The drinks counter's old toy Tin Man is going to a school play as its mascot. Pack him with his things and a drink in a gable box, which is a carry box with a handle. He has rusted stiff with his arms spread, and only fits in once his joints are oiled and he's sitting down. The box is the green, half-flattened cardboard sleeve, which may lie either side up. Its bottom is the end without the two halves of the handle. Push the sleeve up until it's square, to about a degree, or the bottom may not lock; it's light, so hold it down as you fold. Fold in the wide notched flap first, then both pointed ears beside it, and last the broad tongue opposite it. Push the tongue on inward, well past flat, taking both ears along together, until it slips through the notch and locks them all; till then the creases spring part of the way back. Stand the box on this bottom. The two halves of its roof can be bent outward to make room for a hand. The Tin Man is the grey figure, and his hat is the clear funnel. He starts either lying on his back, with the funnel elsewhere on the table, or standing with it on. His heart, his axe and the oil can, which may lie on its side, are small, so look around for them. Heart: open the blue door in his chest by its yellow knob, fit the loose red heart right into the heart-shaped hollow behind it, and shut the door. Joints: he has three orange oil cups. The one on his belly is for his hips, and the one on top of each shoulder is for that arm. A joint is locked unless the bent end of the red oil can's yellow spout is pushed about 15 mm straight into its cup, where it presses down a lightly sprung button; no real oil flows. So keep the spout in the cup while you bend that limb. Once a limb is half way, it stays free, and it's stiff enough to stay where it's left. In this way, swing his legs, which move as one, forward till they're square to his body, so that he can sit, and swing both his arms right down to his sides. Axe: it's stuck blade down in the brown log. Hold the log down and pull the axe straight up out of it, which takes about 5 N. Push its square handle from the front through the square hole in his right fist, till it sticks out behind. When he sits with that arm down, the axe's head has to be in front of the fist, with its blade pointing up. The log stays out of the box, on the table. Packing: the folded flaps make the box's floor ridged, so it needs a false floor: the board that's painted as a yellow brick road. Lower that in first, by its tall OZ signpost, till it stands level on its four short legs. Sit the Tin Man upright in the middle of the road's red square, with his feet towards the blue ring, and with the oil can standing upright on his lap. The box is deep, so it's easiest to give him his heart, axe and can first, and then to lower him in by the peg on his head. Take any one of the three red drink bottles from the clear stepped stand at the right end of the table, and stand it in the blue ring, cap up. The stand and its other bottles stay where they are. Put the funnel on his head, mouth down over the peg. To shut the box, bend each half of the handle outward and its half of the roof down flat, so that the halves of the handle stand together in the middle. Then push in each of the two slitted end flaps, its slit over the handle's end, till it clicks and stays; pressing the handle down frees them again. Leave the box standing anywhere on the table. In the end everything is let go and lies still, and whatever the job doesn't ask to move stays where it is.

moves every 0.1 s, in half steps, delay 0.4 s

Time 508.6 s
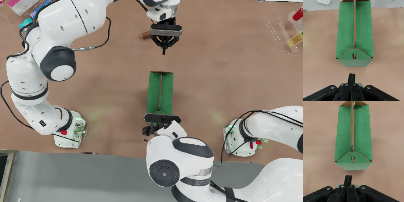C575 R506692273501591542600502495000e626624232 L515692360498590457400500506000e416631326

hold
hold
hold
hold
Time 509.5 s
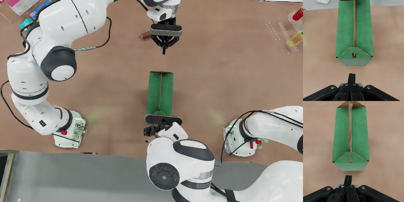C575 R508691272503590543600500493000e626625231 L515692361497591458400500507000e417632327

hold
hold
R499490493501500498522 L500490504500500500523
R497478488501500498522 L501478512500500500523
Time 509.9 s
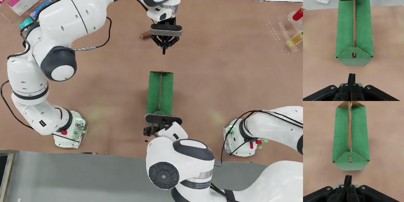C575 R508691272503591542600501493000e626625231 L515692361497591458400500507000e417632327

R497468481500500500540 L501468518500500500540
R495464481500498500532 L503464523500498500533
R496464479500500500540 L505464524500498500540
R497462481500500500536 L506464527500498500538
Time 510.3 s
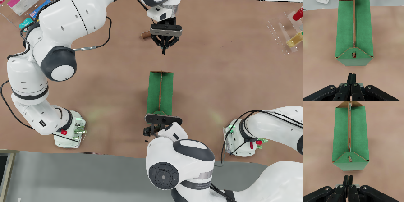C575 R508690272503591542600500492014e626625231 L515691361497591458400500508012e417632327

R496462483500500500540 L508466526500496500540
R496460483500500500540 L510466526500496500540
R498472490500500500530 L509476519499496502533
R498482495500500500521 L510488513499496502524
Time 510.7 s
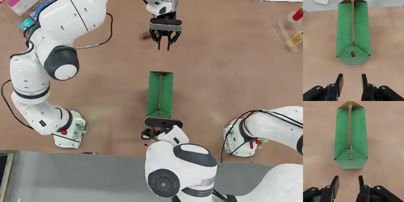C575 R508685268503591542600500493051e626625231 L514685364496591458400500509048e419635329

R497492501500500500512 L513496506500496500515
R498498504 L513500501500496500505
R498498504 L511500496
R498500504 L509498495
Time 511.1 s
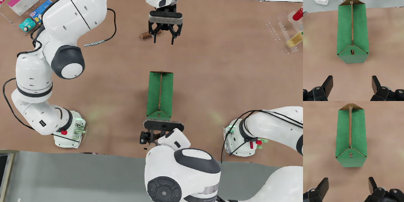C575 R507680266503591542600500493088e625625231 L514681367496591458400500509085e421638331

R498500504 L507498494
R498500504 L507498494
R498500504 L507498494
R498500504 L507498494
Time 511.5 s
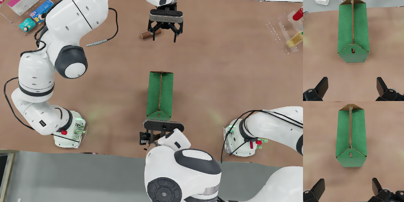C575 R507680266503591542600500493091e625625231 L514681368497591458400501509090e422640332

L507498494
L506500496
L506500496
L504500495
L504500495
L503500497
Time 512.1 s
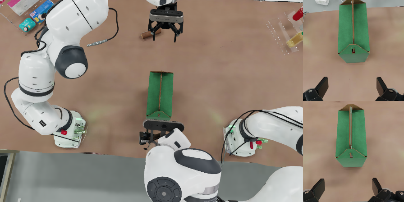C575 R507680266503591542600500493091e625625231 L515681367497591458400501509090e422640332

L503500497
L503500497
L503498497
L503498497
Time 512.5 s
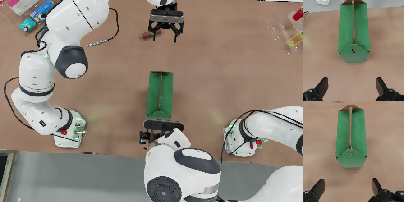C575 R507680266503591542600500493091e625625231 L515681367497591458400501509090e423641332

L503500497
L503500497
hold
hold
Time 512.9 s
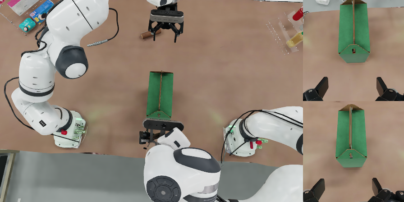C575 R507680266503591542600500493091e625624232 L515681367497591458400500508090e423641332

hold
hold
hold
hold
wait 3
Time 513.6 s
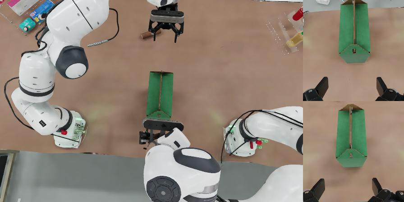C575 R507680266503591542600500493091e625624232 L515681367497591458400500508090e423641332

hold
hold
hold
hold
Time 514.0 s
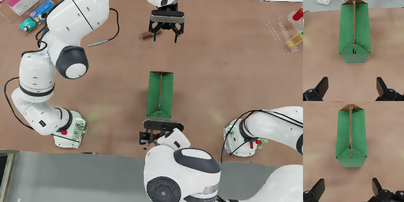C575 R507680266503591542600500493091e625624232 L515681367497591458400500507090e423641332

done
